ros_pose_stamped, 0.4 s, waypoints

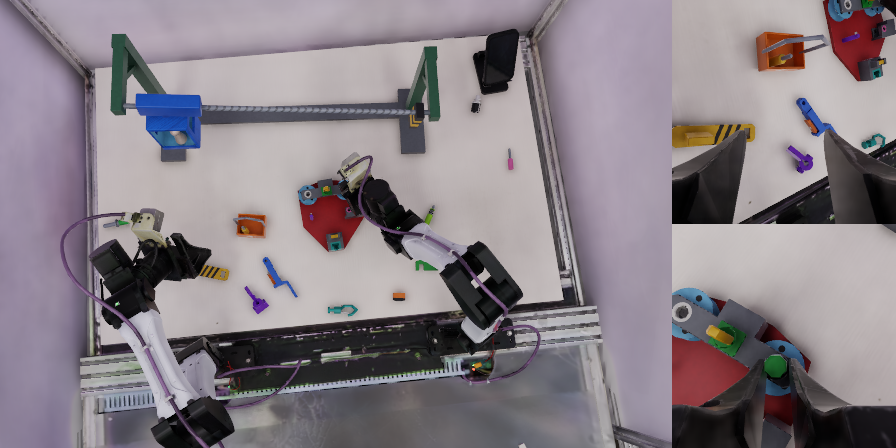R 381 -49 57, 70 49 -52, 56 -83 -3, 19. L 240 292 184, 62 -50 -61, -20 -85 49, 57. Camera 40 21 1391, 19 -3 -98, -10 -99 1
right_pose: {position: {x: 0.3809, y: -0.0487, z: 0.0566}, orientation: {x: -0.834, y: -0.249, z: -0.467, w: 0.156}}
right_gripper: {position: 0.0187}
left_pose: {position: {x: 0.2403, y: 0.2924, z: 0.1844}, orientation: {x: 0.896, y: -0.003, z: 0.348, w: 0.275}}
left_gripper: {position: 0.0569}

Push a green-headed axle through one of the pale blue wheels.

right_pose: {position: {x: 0.3812, y: -0.0495, z: 0.0557}, orientation: {x: -0.837, y: -0.247, z: -0.466, w: 0.150}}
right_gripper: {position: 0.0000}
left_pose: {position: {x: 0.2403, y: 0.2922, z: 0.1845}, orientation: {x: 0.896, y: -0.003, z: 0.348, w: 0.276}}
